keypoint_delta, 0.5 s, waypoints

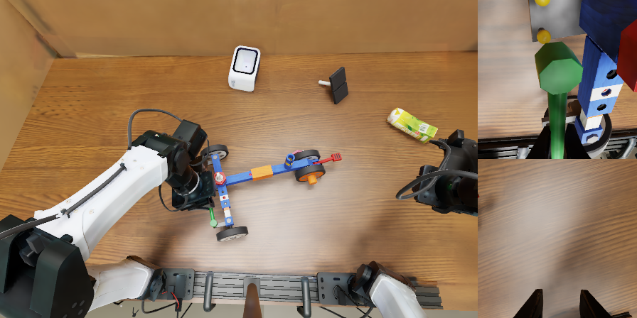R 349 529 146, 9 96 28, 96 -1 -29, 27. L -108 646 147, 27 94 -20, 95 -23 22, 9. Camera 748, -4 92 38, 100 5 0

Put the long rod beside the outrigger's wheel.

R500491499499496509500497510 L500500500491502498508498502
